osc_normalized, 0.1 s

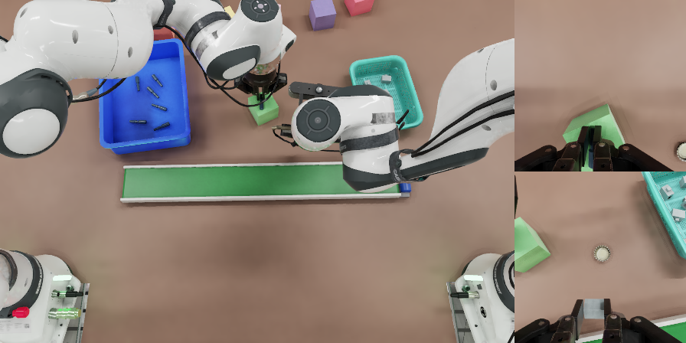R 340 -110 103, 35 -6 -94, -15 -99 1, 23. L 474 7 70, 6 0 -100, 4 -100 0, 8. Camera -86 0 1038, 34 2 -94, 0 -100 -2

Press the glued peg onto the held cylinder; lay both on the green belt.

[-0.030, -0.078, -0.014, 0.022, 0.109, -0.029, 0.99, 0.000, 0.000, 0.000, 0.000, 0.000, 0.000, 1.00]
